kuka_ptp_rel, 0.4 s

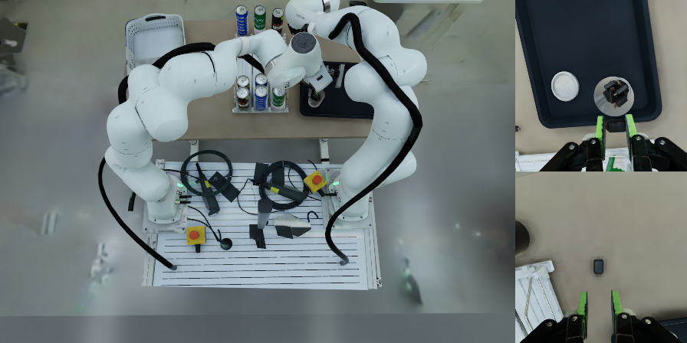R joints 14 26 4 -93 -3 119 33, 639 -200 65, 0 0 -100, -22 -98 0, 27. L joints -42 21 -21 -98 10 135 35, 355 -226 131, 14 -27 -95, -97 18 -19, 28. Camera -242 6 1151, 24 0 -97, -1 -100 0

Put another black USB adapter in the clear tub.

R: GRIP(27.3)
L: PTP_REL {A1 -0.63, A2 1.67, A3 0.29, A4 0.27, A5 0.81, A6 1.93, A7 -0.66}
L: GRIP(0.0)
